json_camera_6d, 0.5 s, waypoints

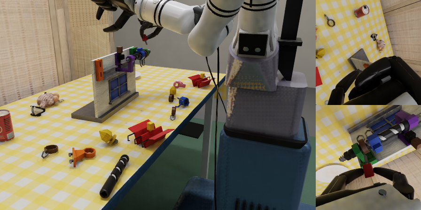R -54 -265 1079, -51 78 36, -63 -5 -77, 15, tips -7 80 131, -5 120 138, -14 89 85, -32 88 81, -51 93 79. L -142 -208 697, -56 55 62, -46 -83 31, 33, tips 13 68 134, 15 123 141, 20 86 84, 37 87 77, 55 94 72. Camera 391, 0 -93 -35
{"right": {"position": [-0.054, -0.265, 1.079], "rotation": [0.582, 0.627, -0.517, -0.630, -0.055, -0.775], "gripper": 0.015, "thumb": [-0.007, 0.080, 0.131], "index": [-0.005, 0.120, 0.138], "middle": [-0.014, 0.089, 0.085], "ring": [-0.032, 0.088, 0.081], "little": [-0.051, 0.093, 0.079]}, "left": {"position": [-0.142, -0.208, 0.697], "rotation": [-0.687, 0.115, -0.718, -0.464, -0.830, 0.311], "gripper": 0.033, "thumb": [0.013, 0.068, 0.134], "index": [0.015, 0.123, 0.141], "middle": [0.020, 0.086, 0.084], "ring": [0.037, 0.087, 0.077], "little": [0.055, 0.094, 0.072]}}

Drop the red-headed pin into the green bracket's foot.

{"right": {"position": [-0.083, -0.274, 1.089], "rotation": [0.359, 0.841, -0.404, -0.718, -0.028, -0.695], "gripper": 0.000, "thumb": [-0.007, 0.080, 0.132], "index": [-0.005, 0.120, 0.138], "middle": [-0.014, 0.089, 0.085], "ring": [-0.032, 0.088, 0.081], "little": [-0.051, 0.093, 0.079]}, "left": {"position": [-0.142, -0.208, 0.697], "rotation": [-0.688, 0.114, -0.717, -0.463, -0.830, 0.312], "gripper": 0.033, "thumb": [0.013, 0.068, 0.134], "index": [0.015, 0.123, 0.140], "middle": [0.020, 0.086, 0.084], "ring": [0.037, 0.087, 0.077], "little": [0.056, 0.094, 0.073]}}
